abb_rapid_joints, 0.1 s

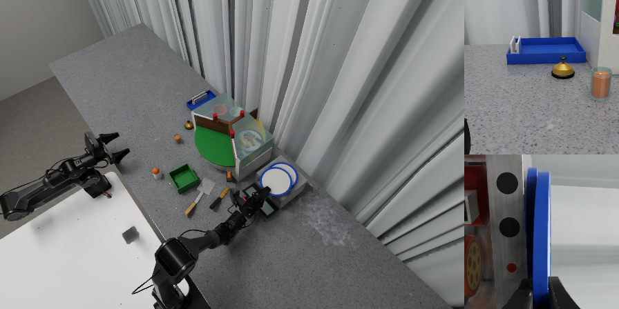R joints 2 104 -45 -5 -54 -84, 497 -257 109, 99 10 0, 0 -1 100, 7. L joints -4 1 2 8 6 -11, 177 312 93, 100 -5 -6, -5 -100 0, 100. Camera 111 -516 1065, 34 41 -84, 77 -64 0
T_ROB_R: MoveAbsJ [2.2,104.5,-45.2,-5.0,-53.9,-83.7], vmax, fine, tool0;
T_ROB_R: g_MoveTo 6.5;
T_ROB_L: MoveAbsJ [-4.2,1.0,1.9,8.1,6.2,-10.8], vmax, fine, tool0;
T_ROB_L: g_MoveTo 99.8;

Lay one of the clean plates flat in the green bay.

T_ROB_R: MoveAbsJ [2.1,104.5,-45.2,-5.1,-53.9,-83.5], vmax, fine, tool0;
T_ROB_R: g_MoveTo 0.0;
